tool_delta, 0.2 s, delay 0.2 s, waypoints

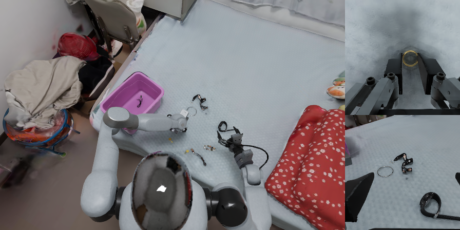R 325 1115 434, -26 31 92, 96 0 27, 98. L 86 1325 510, 13 96 23, 86 0 -50, 21. Camera 1337, 2 91 42, 100 -2 0

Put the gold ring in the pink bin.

L499499493499499501479
